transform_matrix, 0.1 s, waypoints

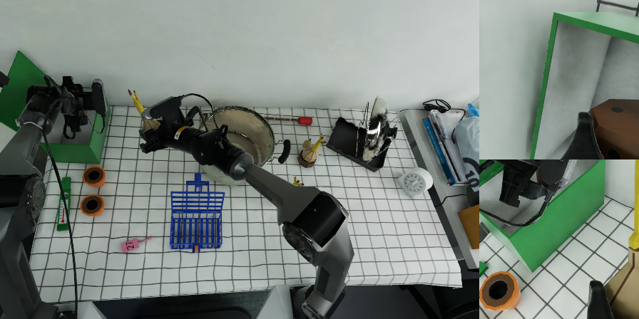R 426 84 195, 56 59 -58, 64 -75 -15, 47. L 560 293 104, 54 3 -84, -84 -10 -54, 58. Camera -1 12 864, 44 -19 -88, -10 -98 16
right matrix: 0.531 0.638 0.558 0.426 0.288 -0.755 0.589 0.084 0.797 -0.152 -0.585 0.195; gripper: 0.047
left matrix: 0.096 -0.838 0.537 0.560 -0.995 -0.096 0.029 0.293 0.027 -0.537 -0.843 0.104; gripper: 0.058

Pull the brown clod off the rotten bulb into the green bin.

right matrix: 0.327 0.654 0.682 0.455 0.309 -0.756 0.577 0.085 0.893 0.022 -0.450 0.213; gripper: 0.001
left matrix: 0.106 -0.830 0.547 0.565 -0.994 -0.107 0.031 0.298 0.033 -0.547 -0.837 0.067; gripper: 0.018
